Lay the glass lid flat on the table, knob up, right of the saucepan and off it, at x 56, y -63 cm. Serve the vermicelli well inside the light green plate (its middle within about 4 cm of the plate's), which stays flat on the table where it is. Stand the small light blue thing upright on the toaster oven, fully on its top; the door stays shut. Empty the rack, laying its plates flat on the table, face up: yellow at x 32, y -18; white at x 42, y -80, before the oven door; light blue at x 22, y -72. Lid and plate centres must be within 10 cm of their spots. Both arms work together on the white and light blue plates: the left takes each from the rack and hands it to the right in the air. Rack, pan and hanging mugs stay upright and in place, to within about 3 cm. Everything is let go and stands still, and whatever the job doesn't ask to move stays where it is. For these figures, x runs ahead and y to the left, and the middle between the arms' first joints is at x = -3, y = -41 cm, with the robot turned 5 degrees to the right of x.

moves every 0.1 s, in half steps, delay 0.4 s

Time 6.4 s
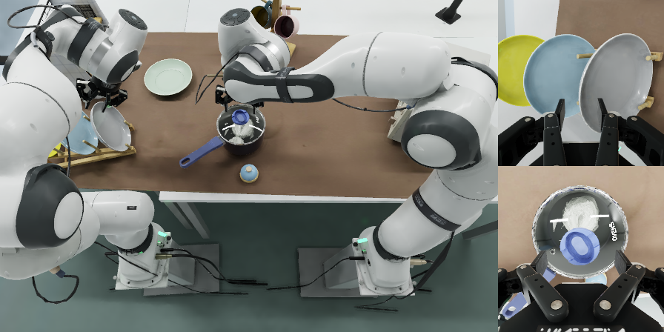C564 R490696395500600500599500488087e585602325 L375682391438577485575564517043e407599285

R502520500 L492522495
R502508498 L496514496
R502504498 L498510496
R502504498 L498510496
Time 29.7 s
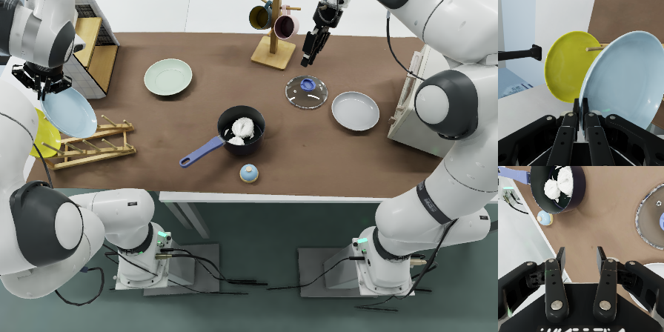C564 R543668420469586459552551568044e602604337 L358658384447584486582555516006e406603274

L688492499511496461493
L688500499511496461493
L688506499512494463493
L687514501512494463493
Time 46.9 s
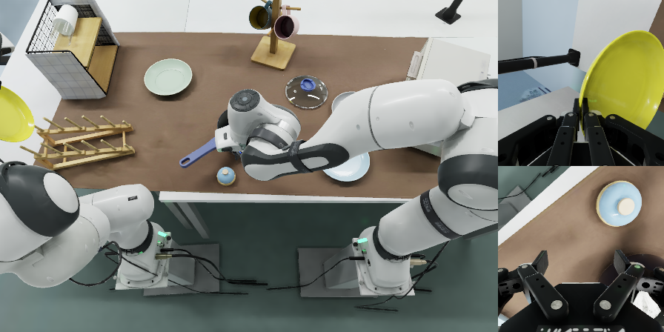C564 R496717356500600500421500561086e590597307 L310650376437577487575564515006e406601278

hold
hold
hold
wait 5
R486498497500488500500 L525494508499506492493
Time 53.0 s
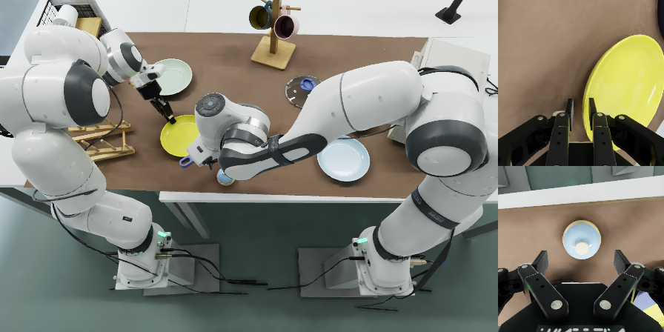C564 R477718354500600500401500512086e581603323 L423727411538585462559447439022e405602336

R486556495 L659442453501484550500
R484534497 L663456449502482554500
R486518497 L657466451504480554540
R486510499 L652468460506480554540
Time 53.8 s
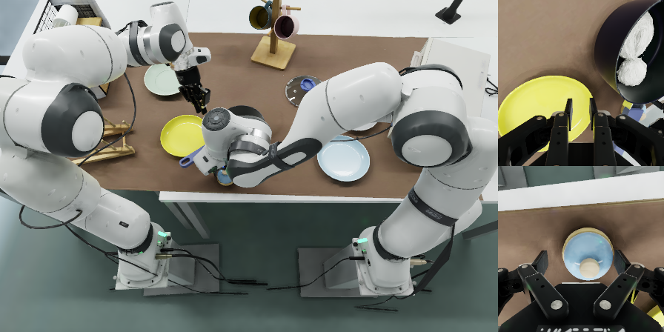C564 R478731354500600500401500512086e578606328 L462706403513593466582470450037e410599324

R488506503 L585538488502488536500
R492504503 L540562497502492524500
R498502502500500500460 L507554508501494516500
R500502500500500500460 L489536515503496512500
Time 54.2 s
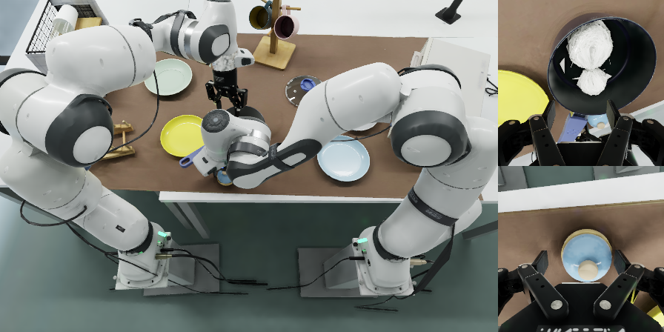C564 R477731353500600500401500513086e577607328 L485700395496595468590490458066e416600326

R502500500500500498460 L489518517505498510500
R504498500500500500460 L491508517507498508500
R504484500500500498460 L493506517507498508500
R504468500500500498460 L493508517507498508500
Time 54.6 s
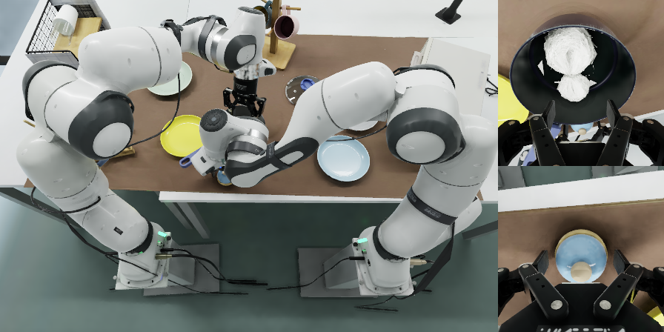C564 R476732354499600499401500513069e576608330 L491706392490593465592496461066e422603331

R506450500500500498460 L495508512506498506500
R508436495 L499508508
R514430493 L502506504
R517430491 L504506502
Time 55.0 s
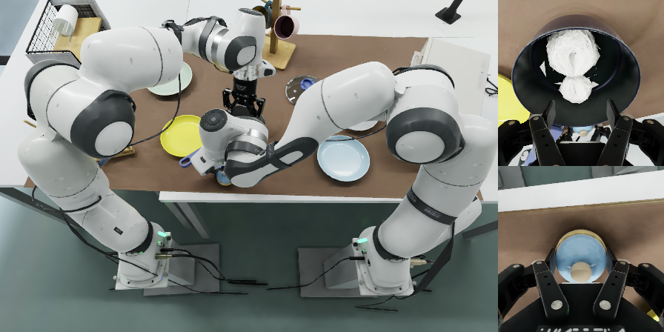C564 R475732354499600500401499513065e576608330 L490707394488594467592498461066e422603331

R521446491 L504504500
R524464492
R524478492
R523486490496496498490
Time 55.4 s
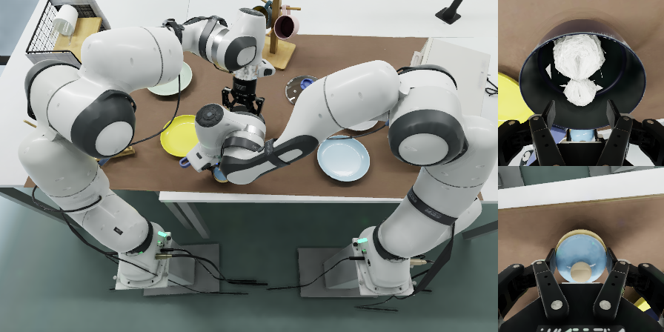C564 R474725355499600501401499514065e577607328 L490707395487594468592500462066e423603331

R520488493
R518492495
R514496495
R510500495
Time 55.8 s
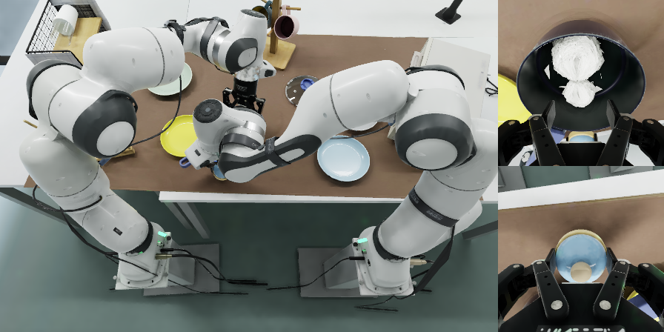C564 R474722354500600500401500514065e579605326 L490708395487594469592500462066e423603332

R504500498
hold
R496500500
R494502502
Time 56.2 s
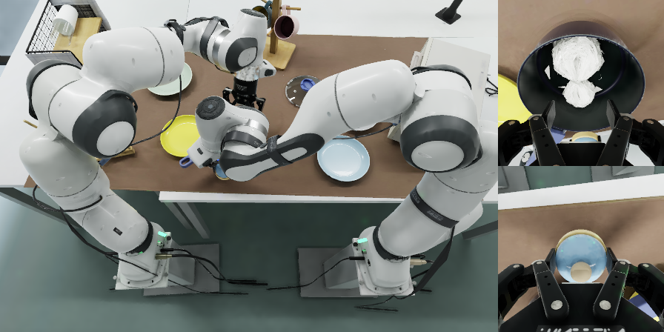C564 R477721354500600500401500513065e580604324 L490708395487594469592500462066e423603332

R494502502
R494502502
R494502502
R494502500
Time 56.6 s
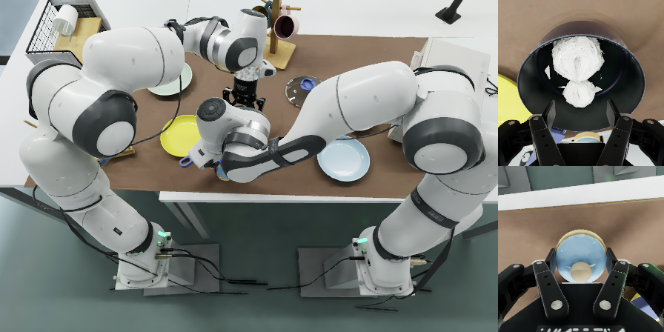C564 R477720353500600500401500513065e580603324 L490708395487594469592500462066e423603332

R494502500
R494502500
R496502500
R496502500
R496502500
hold
R522494506500504500490 L495520492
R547486513500508500490 L493542484
R594470526500514500490 L490568477
R637452535502518500490 L490586471
R671436540508522497490 L490596467
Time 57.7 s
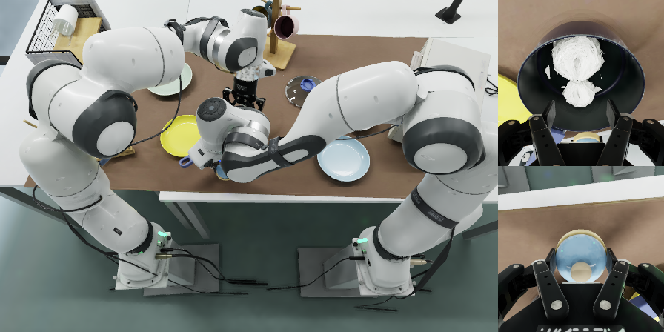C564 R477720354500600500401500513065e581603323 L490708395487594469592500462066e423603332

R693428543512524497490 L490596465
R703428538514526495490 L490584467
R707428536512526493490 L492572470
R705428532510526493490 L495546478
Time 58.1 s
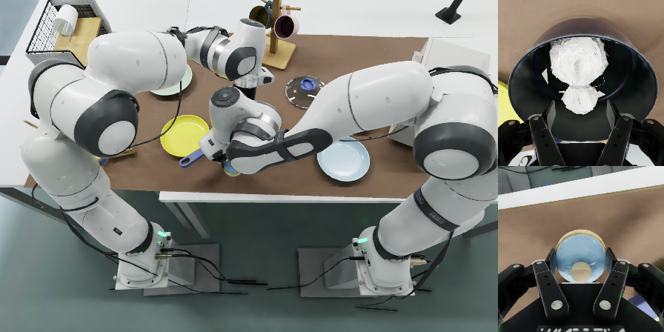C564 R489717358498600494402499522065e587600314 L489717392486594468592501462066e424604332

R698430529508526493490 L499526486
R694434527506526496490 L501510492
R690436523504526496490 L502504494
R688436521502526498490 L502504494
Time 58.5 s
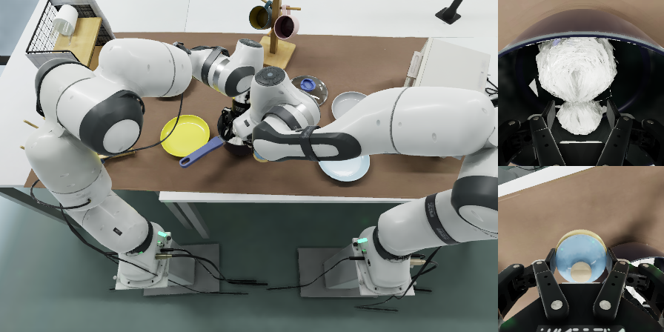C564 R515707366498600498406499535065e596595293 L487728388486594468592501461066e425604334

R684436522500526498490 L502504494
R684436522500526498490 L502504494
R684438524502526496490 L500502494
R686440523502524494490 L500500494
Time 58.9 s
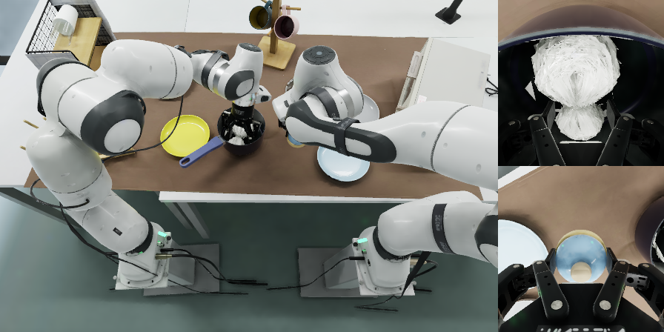C564 R542698373499600500412499547065e603597276 L487729388486594468592501461066e425605334

R686440523501524492490 L500496496
R686440521499524492490 L500496496498500498460
R684438524499524492490 L500498496498500498460
R680434528498524494490 L500498496498500498460
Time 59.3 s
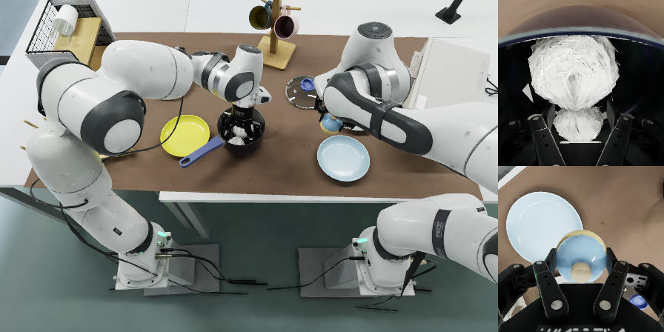C564 R568688380497600500420497560065e607599268 L487730388486594469592501461066e425605334

R679432532498526494490 L500502494498500500460
R677434538496526494490 L502482496498500498460
R678440546493526492490 L504462498498500498460
R674452558491526493490 L504438500
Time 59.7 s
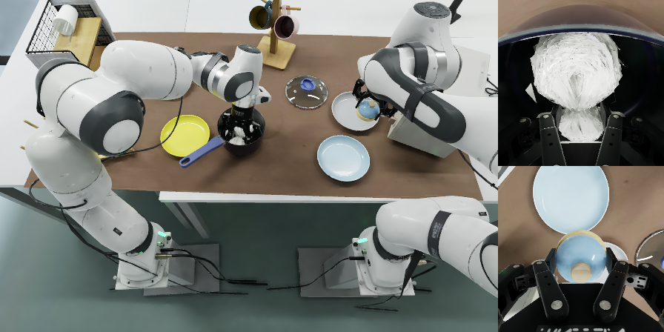C564 R595681385497600502428497570065e607601265 L487730388486594469592501461050e425604333

R675460570489526493490 L502418498
R674470580489526493490 L504406500
R674476588487526493490 L504400500
R673482598488526495490 L506400500
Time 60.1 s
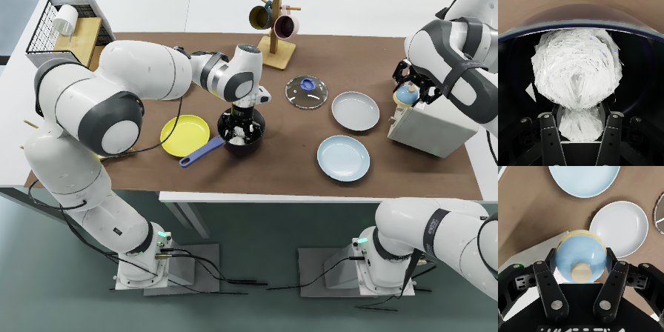C564 R620671391497600505439494579065e607599270 L487728388487594470592501461049e424604332

R672488605488524495490 L506402502
R651516596488522495490 L506414502
R626542588488518495490 L506424502494496500490
R578562559490512497490 L506450502494496500490
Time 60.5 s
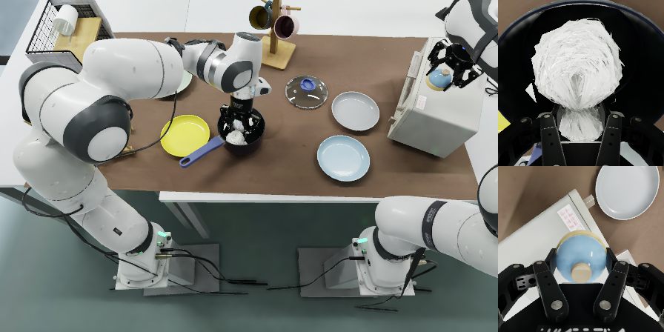C564 R644668403497600505451494587065e610595285 L487715387487595470592501460049e421601328

R541570537494506498490 L506470504494496500490
R517560519 L508484503494496500490
R504544506 L508490501494496500490
R502532498 L508490501494496500490
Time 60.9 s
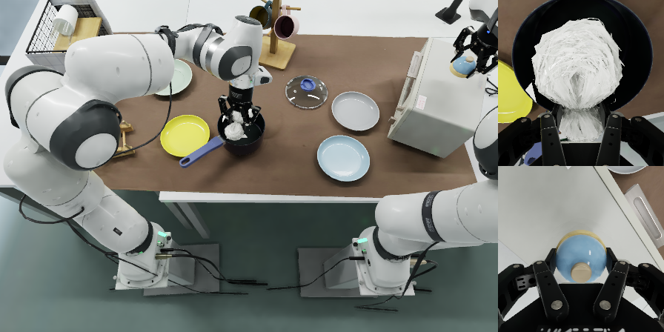C564 R664672415499600501461499592065e614594303 L487704387487595470592500460049e418600324

R500526494 L508490503496496500490
R500518494 L506492506
R500512494 L506496506
R502506496 L506500504
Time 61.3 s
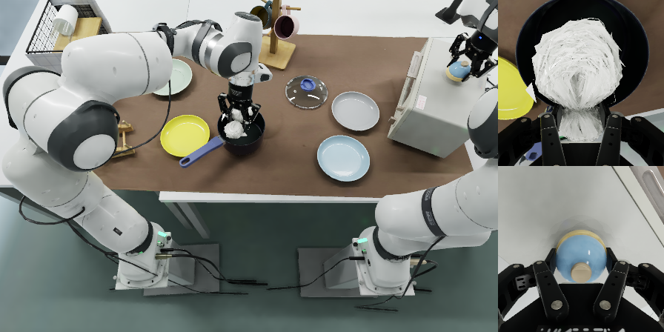C564 R666681418500600500462500592065e615595311 L487703387487594470592500460049e418600324

R502504496 L504504504
R502502496500500500523 L504506502
R502500496500500500523 L502504502
R500500496500500500523
